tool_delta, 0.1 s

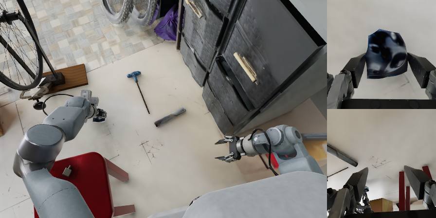R 227 952 195, -54 84 5, -8 1 -100, 59. L -344 1127 421, 1 97 25, 100 0 -6, 63. Camera 1194, 0 93 38, 100 0 0

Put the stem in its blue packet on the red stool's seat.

R500500500500500500501 L517506447496502513459
